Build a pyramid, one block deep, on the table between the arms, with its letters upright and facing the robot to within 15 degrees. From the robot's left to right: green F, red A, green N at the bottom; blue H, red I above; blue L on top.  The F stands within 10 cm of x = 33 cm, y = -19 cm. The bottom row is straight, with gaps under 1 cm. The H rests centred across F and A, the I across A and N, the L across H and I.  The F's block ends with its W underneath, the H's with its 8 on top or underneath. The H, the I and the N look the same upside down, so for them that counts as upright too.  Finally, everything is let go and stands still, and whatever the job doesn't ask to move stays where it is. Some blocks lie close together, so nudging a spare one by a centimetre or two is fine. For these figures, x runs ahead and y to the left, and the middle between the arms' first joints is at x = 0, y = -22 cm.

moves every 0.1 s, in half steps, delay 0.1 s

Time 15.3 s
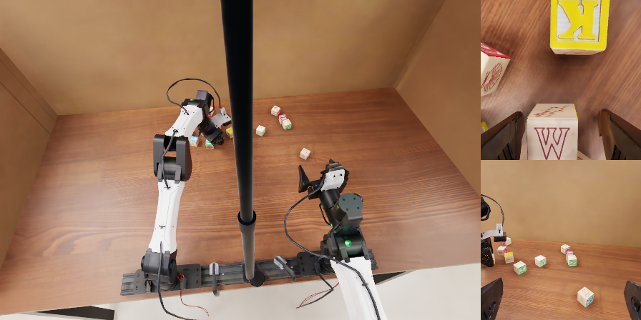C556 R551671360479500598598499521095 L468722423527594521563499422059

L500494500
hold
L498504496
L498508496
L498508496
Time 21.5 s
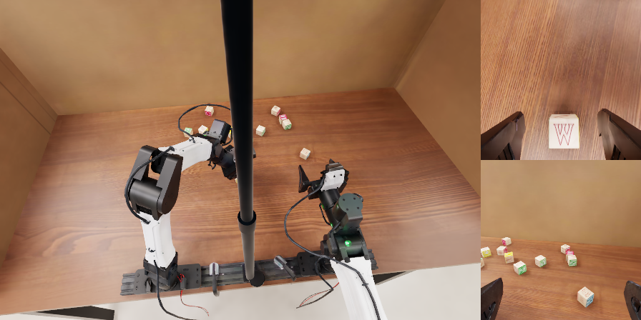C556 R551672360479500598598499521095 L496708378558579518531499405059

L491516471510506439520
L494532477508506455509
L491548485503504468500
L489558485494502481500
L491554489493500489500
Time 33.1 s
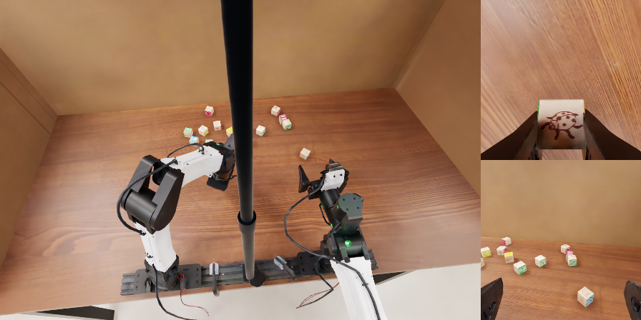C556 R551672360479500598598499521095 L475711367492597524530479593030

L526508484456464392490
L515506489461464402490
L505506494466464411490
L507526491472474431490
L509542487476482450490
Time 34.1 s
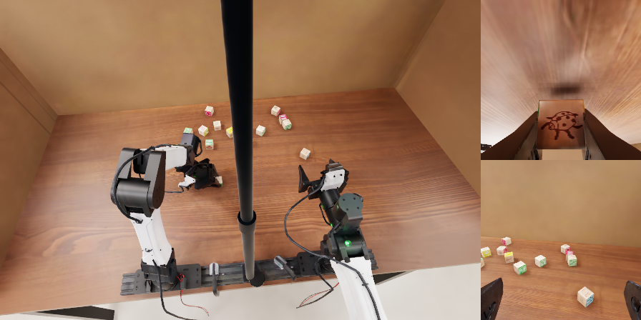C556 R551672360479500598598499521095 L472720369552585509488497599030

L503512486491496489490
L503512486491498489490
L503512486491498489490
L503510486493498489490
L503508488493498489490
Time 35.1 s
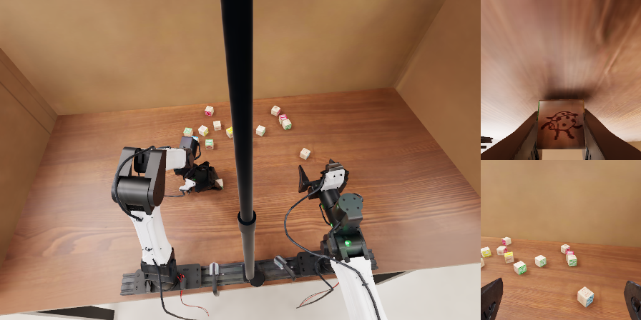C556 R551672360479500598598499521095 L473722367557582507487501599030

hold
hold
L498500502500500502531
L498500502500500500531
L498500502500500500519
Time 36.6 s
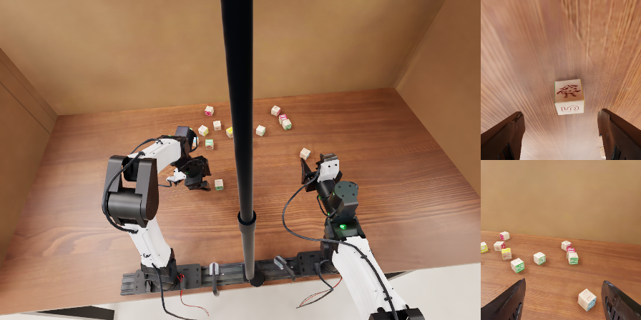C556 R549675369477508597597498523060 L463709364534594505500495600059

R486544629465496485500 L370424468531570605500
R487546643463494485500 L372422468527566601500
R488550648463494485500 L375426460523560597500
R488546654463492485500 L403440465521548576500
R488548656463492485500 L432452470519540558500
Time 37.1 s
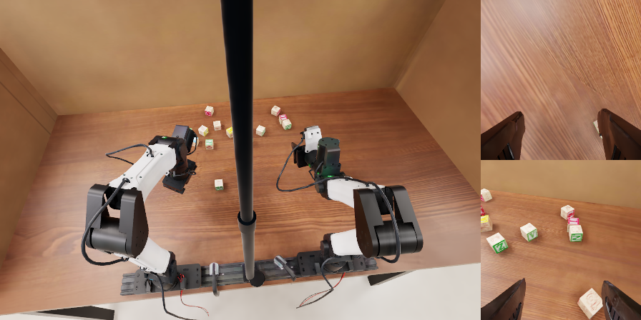C556 R546690396477542588596496527060 L442697356483597516540492591059

R488544658467492487500 L459464484514530539500
R488542658467490489500 L475474492509522529500
R488542656469490491500 L482490498502514520500
R490540654470492493500 L488502499498510518500
R492534628478494496500 L492502501499508514500
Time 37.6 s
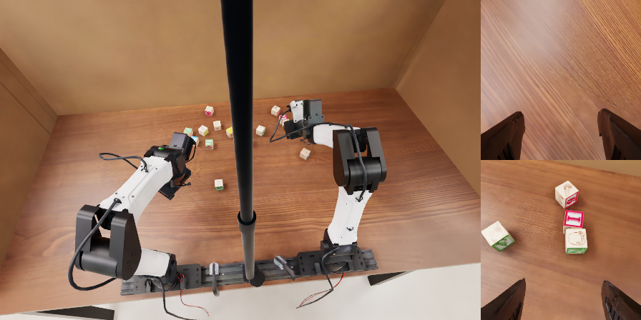C556 R543703426479570568595498532060 L436693352470592523553496585059

R496528604486494499500 L494502499499508512500
R500520566492496499500 L494498499501508510500
R502516542 L494496501501506510500
R504512522 L494494501501506510500
R503510514 L494494501503506510500
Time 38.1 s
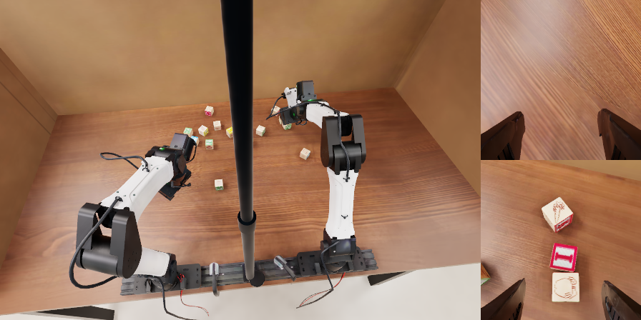C556 R541707442479577561594499534060 L436694352468592523554498584059

R505512511 L496494502501506508500
R505512509 L496496500501504506500
R505514509 L498494500
R505514509 L500496500
R504512504
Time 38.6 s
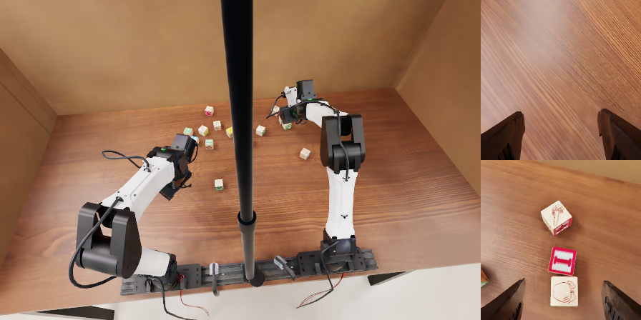C556 R541707443479577561594499535060 L435694352465591524556500583059

R502506502
hold
hold
hold
hold
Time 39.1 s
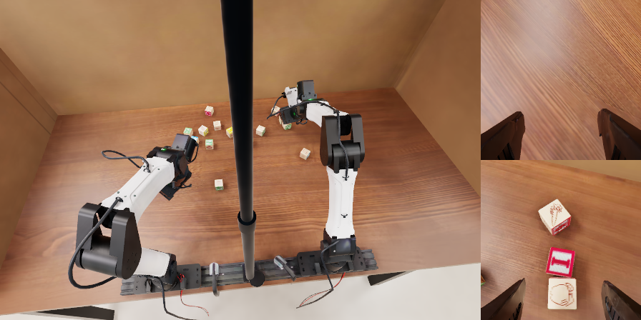C556 R542708444478577560594499535060 L435694352465590524556500583059

hold
hold
R501530492498500500500
R501556486
R502580480
R505602470488500499500
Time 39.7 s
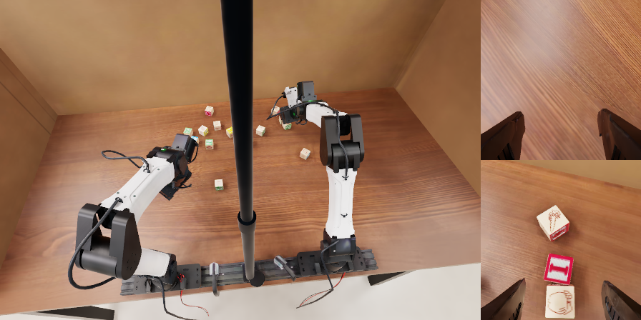C556 R541710445478574563594498535060 L435693352465590524556500583059

R505592470488500499500
R502570476490500499500
R501532488496500500500
R500506498500500500500
hold
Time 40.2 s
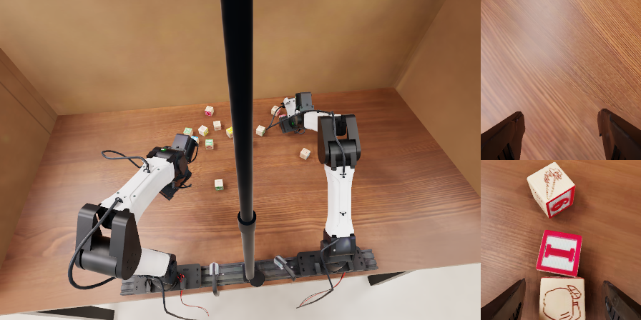C556 R542721443478577560594499535060 L435693352465590524556500583059

hold
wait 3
R500502496
R500504496
R500504496
R499504494
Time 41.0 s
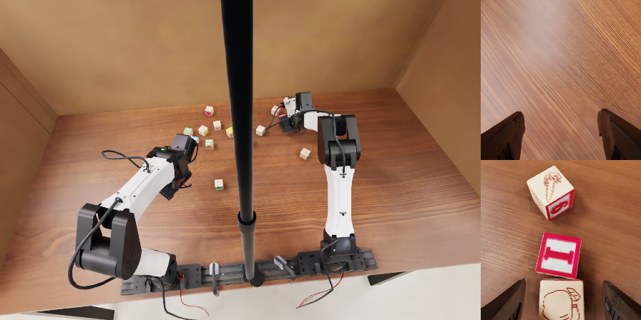C556 R542721443478576561594499535060 L435693352465590524556500583059

R499504494
R501504494
hold
hold
hold
hold
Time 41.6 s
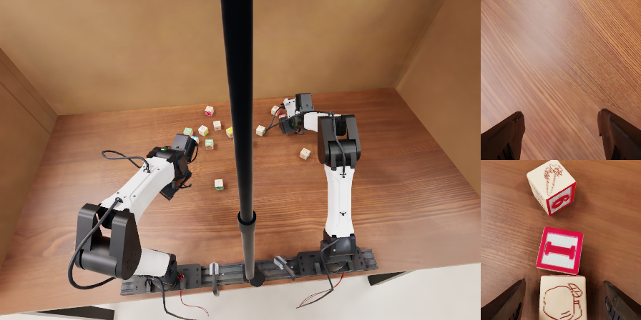C556 R542722443478577560594500535060 L435693352465591524556499583059

hold
R500496502
R500496502
R500496502
R500496502
R500496502
R500496502
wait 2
R500496502
R500496502500500500460
R500496502500500500460
R500496502500500500478
R500496502500500500488
R500496502500500500488
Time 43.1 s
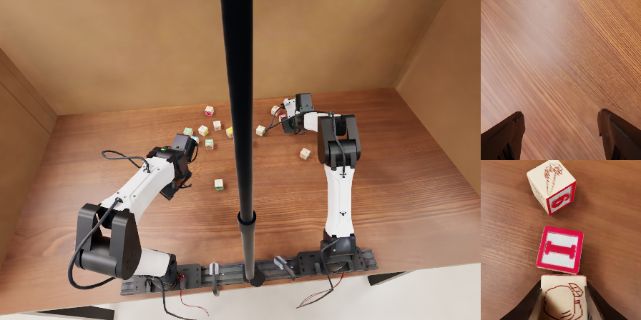C556 R542722443478577560594500535029 L435693352465591524556499583059

R498496502500500500488
R486456505506496501490
R473418508510494501490
R467406487510494501490
R462396474512496501490
R438418434512490501490
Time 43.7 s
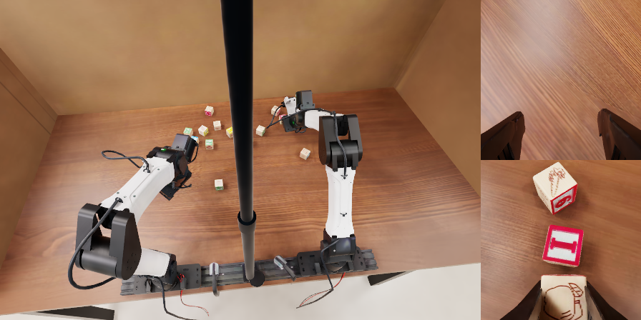C556 R541716441478577559593500536029 L435693352465591524556499583059

R419462394506486501490
R410500367500484500490
R410514359498484500490
R413508357498484500490
R414500360500484500490
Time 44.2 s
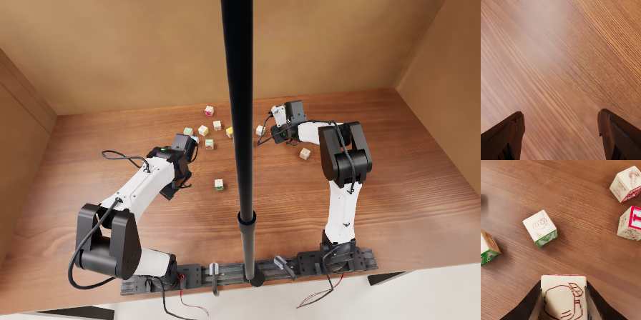C556 R526710419469575558588499548029 L435693352465591524556499583059

R416498366502482500490
R418500370502482500490
R443514400502488500490
R466524429
R494554457496502498490
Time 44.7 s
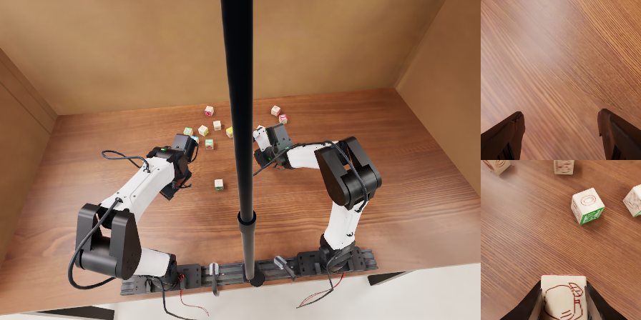C556 R509711394460574553579499561029 L435693352465591524556499583059

R503580466490504495490
R504572476490504495490
R507568472487502493490
R504544476493502493490
R499526484496502496490
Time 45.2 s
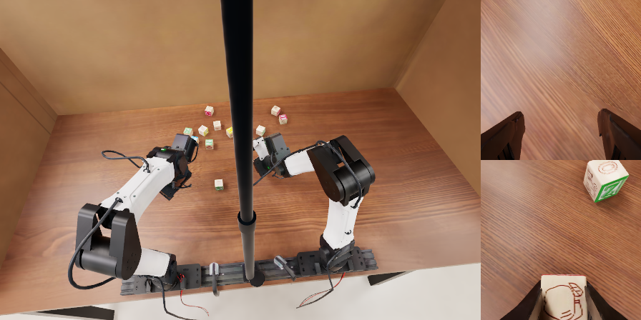C556 R509719391460576552580500561029 L435693352465591524556499583059

R500526482494502495490
R502528482494502495490
R502528482494502495490
R502528482494502495490
R501524484494502497490
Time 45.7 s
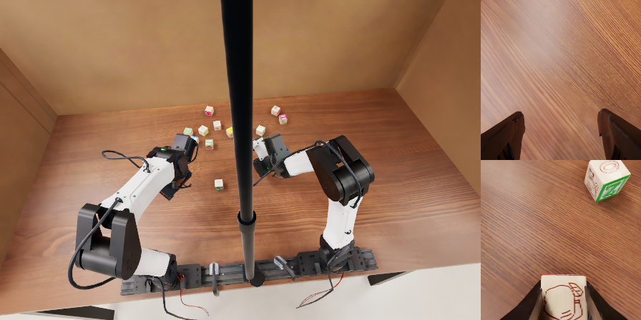C556 R508720390461576552580500561029 L435693352465591524556499583059

R503514492
R502504498
hold
hold
R500500500500500500532
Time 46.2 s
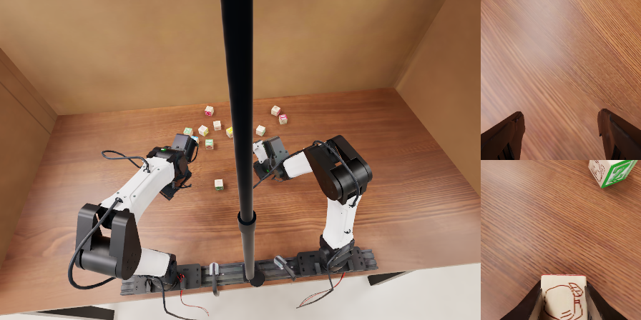C556 R509722388462577551580500560029 L435693352465591524556499583059

R500500500500500500532
R500500500500500500519
hold
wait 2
R497466510504504502500
R494430520507508507500
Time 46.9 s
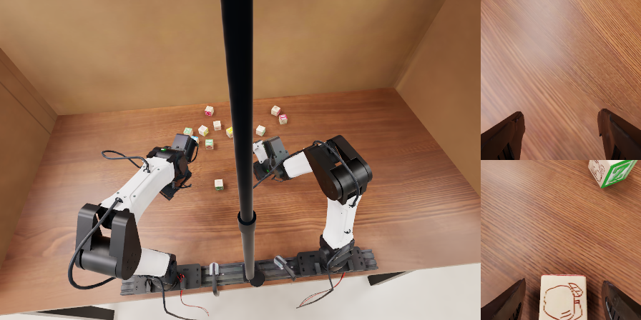C556 R509722388462577551580501560060 L435693352465591524556499583059

R494394520497520512500
R489356527494530518500
R481372530478548520500
R482410524462560521500
R488446521448574521505
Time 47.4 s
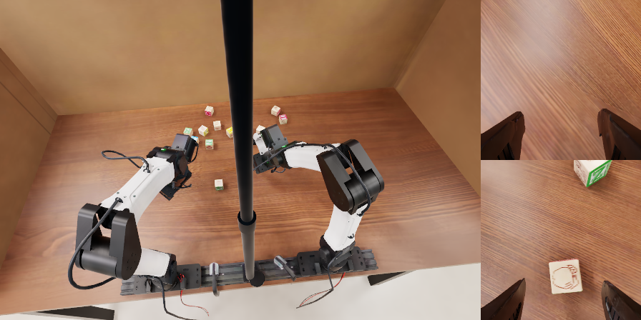C556 R510712386468584543587508548060 L435693352465591524556499583059

R492466523441582525505
R490476523438586524500
R488476519438586524500
R488474523438588524500
R488472523436588524500
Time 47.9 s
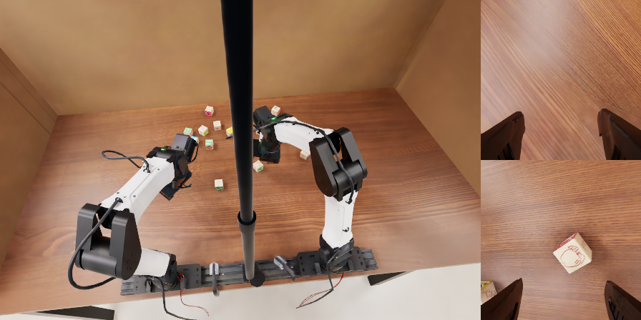C556 R509707385479597512597522489064 L435693352465591524556499583059

R488476523438588522500
R488478525438586520500
R488496523446576515500
R488514521453566512500
R495546510461550506500
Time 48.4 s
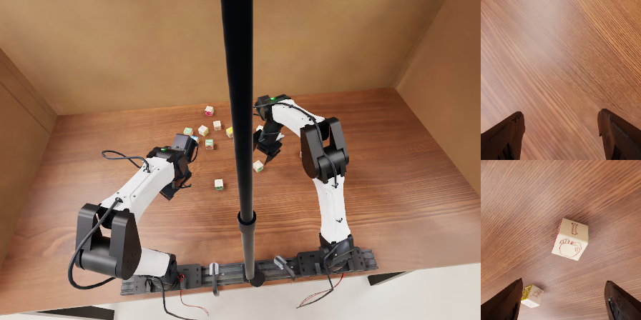C556 R509708387473595483576510436064 L435693352465591524556499583059

R504566504469540505500
R505562507482526504500
R508552503488518503500
R506532499490510503500
R506518499492508503500
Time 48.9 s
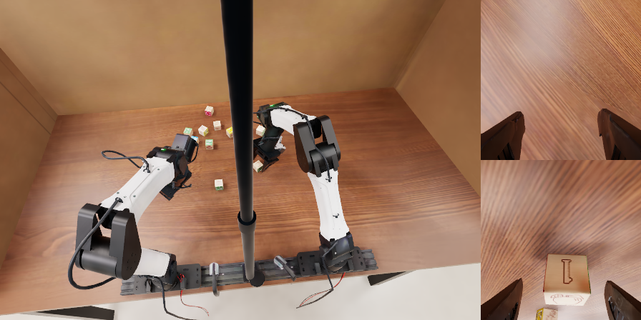C556 R508720387469592474563499422064 L435693352465591524556499583059

R506508501496506504500
R508502501496504504500
R508502501496504504500
R508500503496504504500
R508500503498504504500
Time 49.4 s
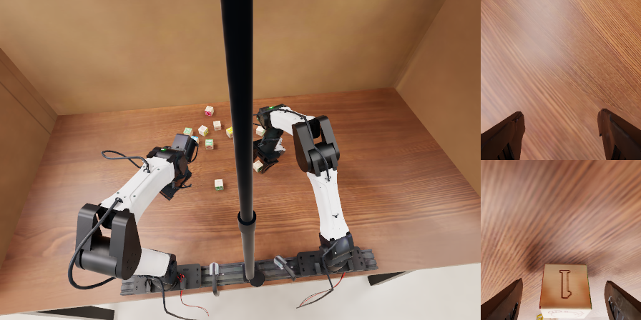C556 R508722387469591474562499421064 L435693352465591524556499583059

R506500503
hold
hold
hold
hold
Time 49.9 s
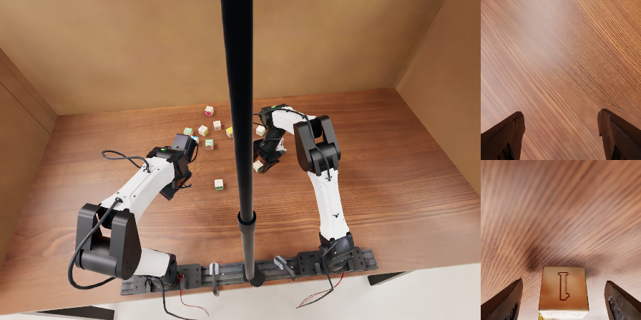C556 R509722387467591473561499420064 L435693352465591524556499583059

hold
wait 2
R500498500500500500460
R500498500500500500460
R500498502500500500473
R500498502500500500487
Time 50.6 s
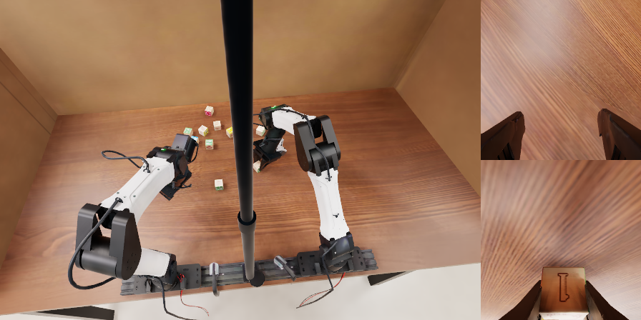C556 R509722387467590473561498420030 L435693352465591524556499583059

R500500502500500500487
R500500502500500500487
R495464510507494507490
R488428517515490511490
R473414508522474520490
R458402502533460531490
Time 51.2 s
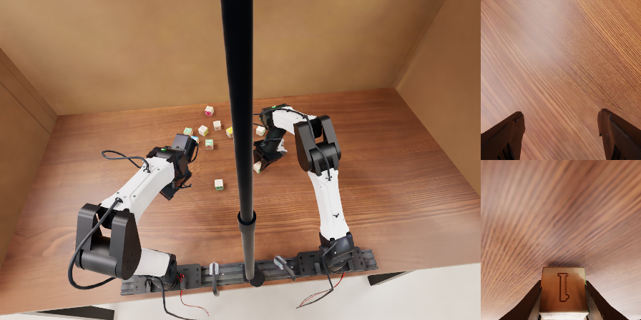C556 R509720386467590471562498422030 L435693352465591524556499583059

R450410493546444542490
R449428483556432549490
R447452467560420550490
R448464457562414548490
R446464457568412548490
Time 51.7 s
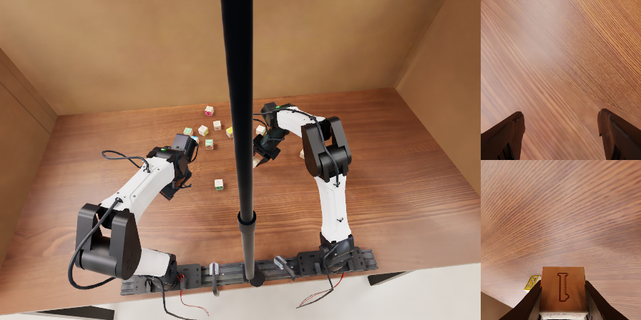C556 R504712385452586483579534450030 L435693352465591524556499583059

R448458459572412549490
R448454459576412549490
R448456459580412548490
R448458457582414546490
R448458455584416546490
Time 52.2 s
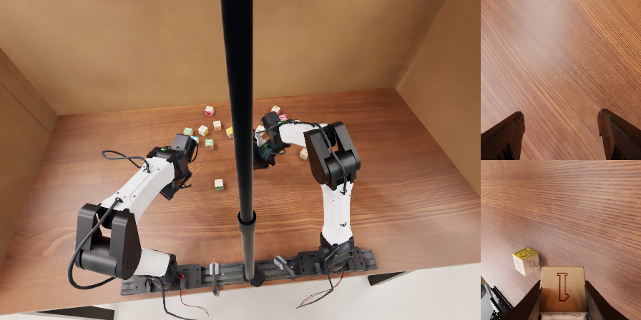C556 R497712380435576491575565513030 L435693352465591524556499583059

R448458455586418544490
R450458453586420544490
R452458455588424544490
R454458456590426544490
R462474456587432540490
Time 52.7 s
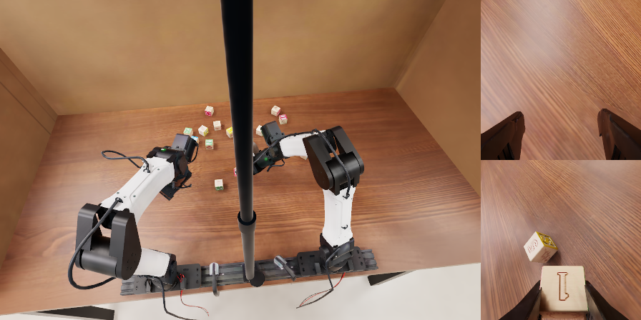C556 R490711375421561495538556574030 L435693352465591524556499583059

R468490457583436538490
R468492459577442533490
R466494459571446531490
R469510461552458523490
R475524464537468515490
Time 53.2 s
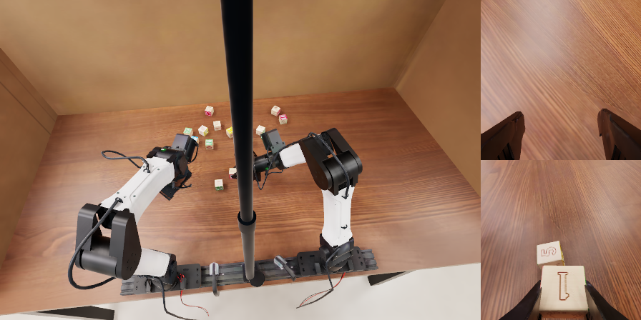C556 R485710372411546495501513599030 L435693352465591524556499583059

R483536468519480510490
R487542471510486505490
R490534473502488502490
R490522475500490502490
R490506479502492504490
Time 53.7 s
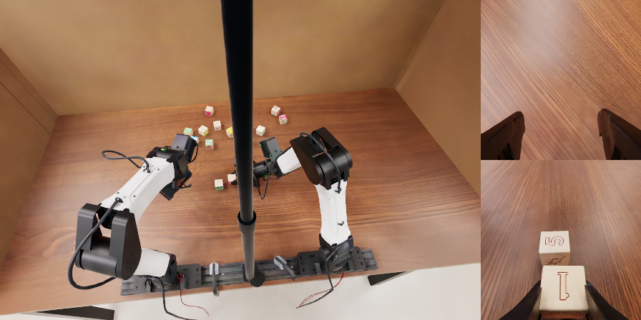C556 R484717370410543493492501600030 L435693352465591524556499583059

R490498481502492504490
R490498479498492502490
R490498481498492502490
R490498481500492502490
R489498485500494504490
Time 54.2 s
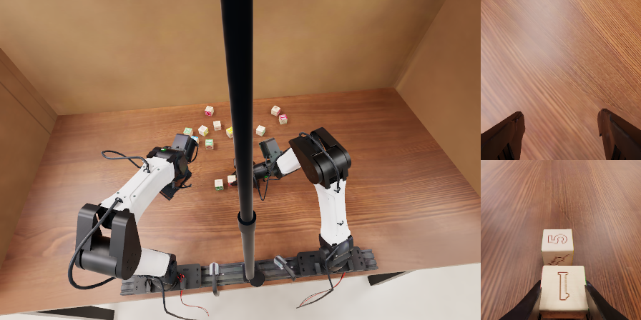C556 R483718369410543492491501600030 L435693352465591524556499583059

R493498489
R499500494
hold
hold
hold
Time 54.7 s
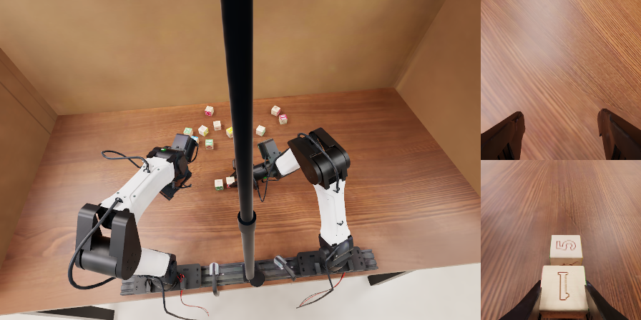C556 R482717367409541489488500599030 L435693352465591524556499583059

hold
hold
R495494516502504498490
R489486531504506498490
R483488531504506498490
R475490530506506501490
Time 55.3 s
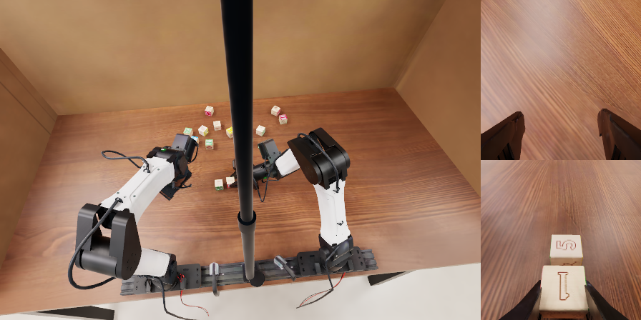C556 R482717368409541490489500599030 L435693352465591524556499583059

R476498522506504501490
R476502520
R482502522
R486500525504504498490
R490498525504504498490
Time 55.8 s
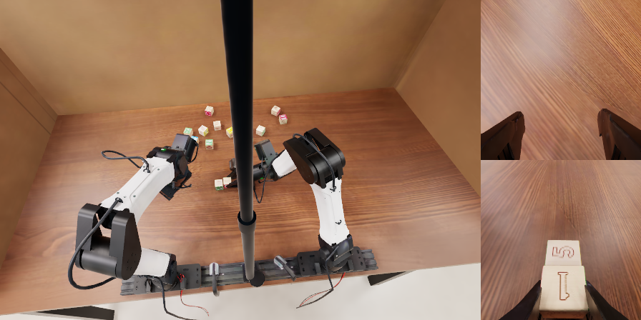C556 R479719368409541489488500599030 L435693352465591524556499583059

R492496525506504499490
R497500510504502498490
R502506496500500498490
R502506496
R502506496
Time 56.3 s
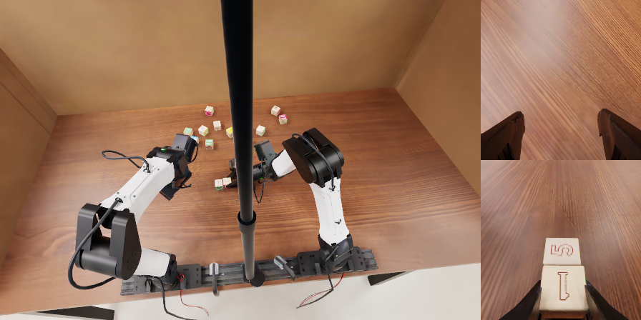C556 R479720368409541489489501599030 L435693352465591524556499583059

hold
hold
hold
R500502502502500500531
R500502502502500500531
R500502502502500498519
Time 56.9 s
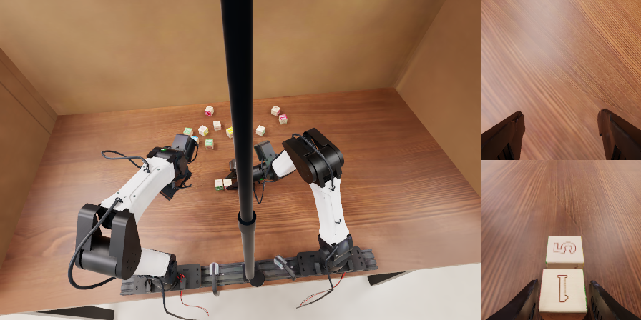C556 R479720367409541489488501599050 L435693352465591524556499583059

hold
hold
hold
R505474516502506500500 L505496514499510494500
R507446531506510501500 L511492529497518490500
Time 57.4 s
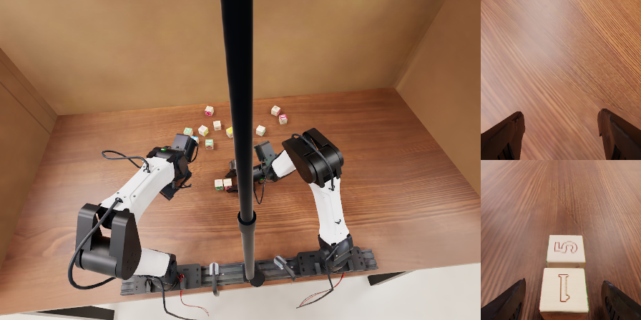C556 R479721367410541489488501599060 L435694352465591524556499583059

R511426537508514497500 L518500564493538487500
R510406543512518495500 L521506598489554487500
R533420551510532483500 L521520626485572489500
R557444553505544472500 L519524642485584491500
R599450555498562458500 L520524654491590491500
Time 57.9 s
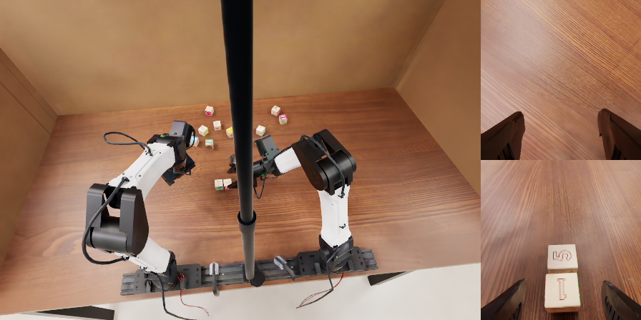C556 R482712368413549495495502600060 L438695368478594527575499566059

R632450552493574447500 L520524656493596493500
R641424561497582445500 L526526653497598494500
R638404569505584446500 L530528651501600494500
R627402564505578450500 L527528649506594499500
R615396565506572456500 L519528648510588501500
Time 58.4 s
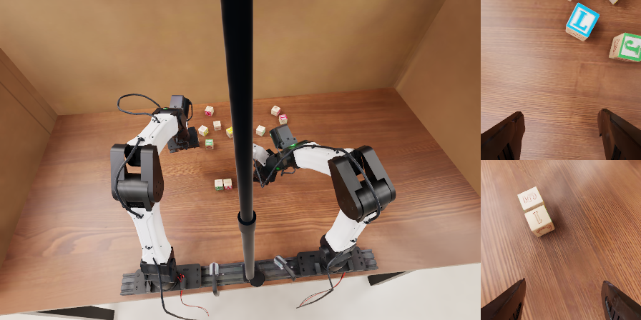C556 R506704371441579517537508593060 L443700400496595531598498518060

R592418553505558466500 L507540617508570503500
R573438539504546476500 L498552586504556502500
R549466531501532484500 L493544550500538502500
R533482529501522490500 L495530532500526500500
R519480532506516497500 L494512520500516498500
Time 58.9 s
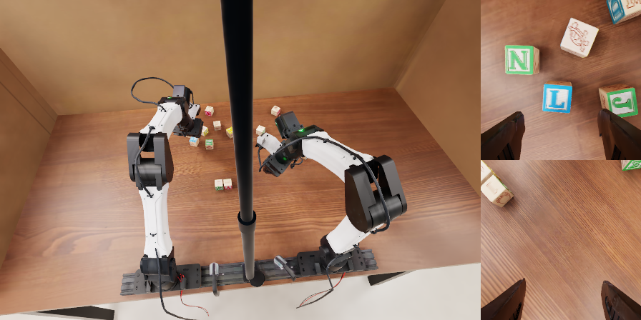C556 R519697373466591523560502580060 L444708419505594533598501482060

R515482530506512499500 L495504516500510496500
R512480527506512501500 L493508511500506496500
R512480525506510501500 L493514507
R510478525506510501500 L493516507
R510478525506510501500 L493516507
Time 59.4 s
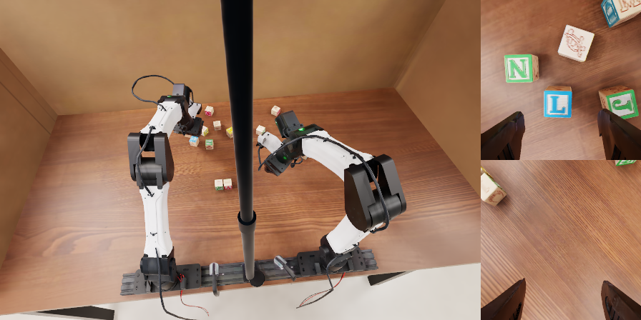C556 R520697374468592524562501579060 L445707420507594534597501477060

R508482521506508503500 L493512507
R505490511 L495506506
R501494506 L500498504
R498494504 L502496504
R498494504 L502496502
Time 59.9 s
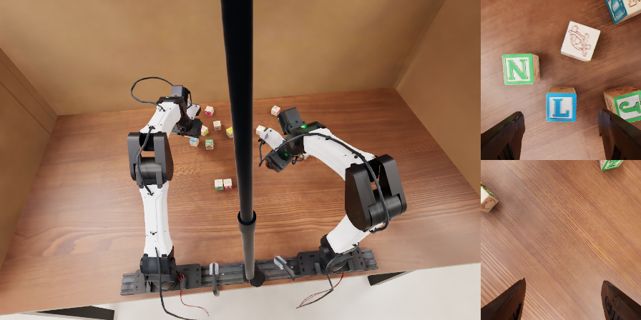C556 R522695376468591527565500576060 L444709420508594532597499477060

R500496502 L502496504
hold
hold
hold
hold
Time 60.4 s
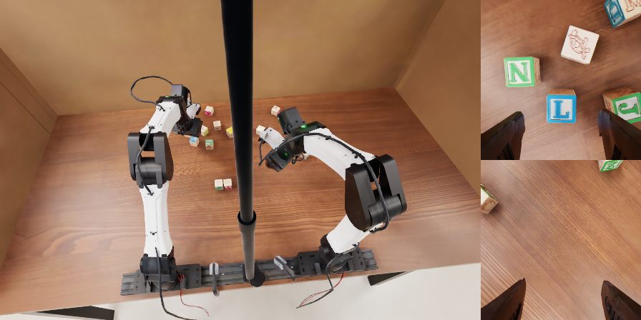C556 R522695377468591527565500576060 L444709421509594533597499476060

hold
L501528494498500500500
L499554490496500500500
L498578480490500499500
L497594468486500501500
L497584470488500499500
L497566472488500499500
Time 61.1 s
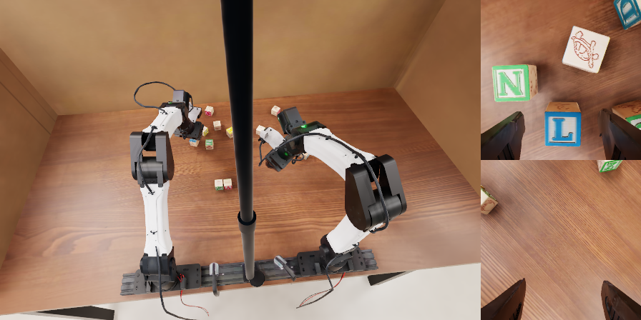C556 R522695377468591528565500576060 L444717422509593535597500476060

L498532482492500499500
L497510492496500500500
L497504494
L497504494
L497504494
L497504494
L497504494
L497504494
L497504494
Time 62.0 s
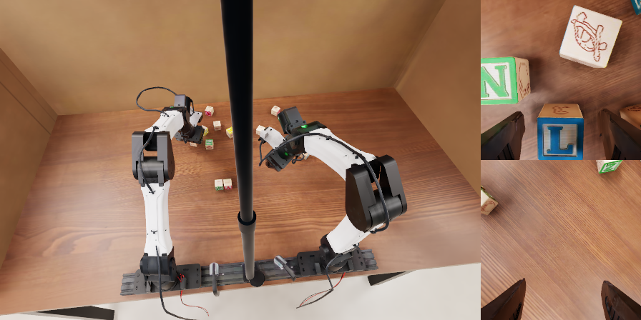C556 R522694377468591528565500576060 L444721422509594534597499476060

L498504496
L500502496
L500502496
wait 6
L500502496
hold
hold
hold
hold
hold
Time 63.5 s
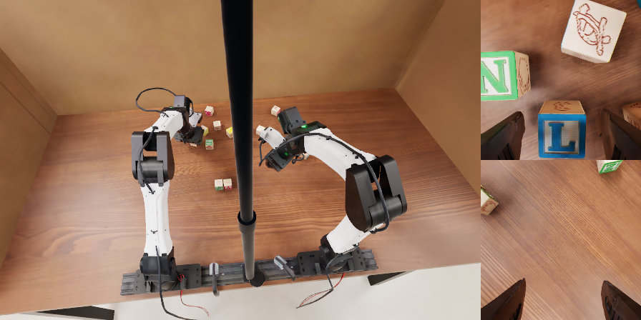C556 R522694377468590528565500576060 L443721421509594533597499476060

hold
hold
L500498502500500500460
L500498502500500500460
L500498502502500500477
L500498504502500500487
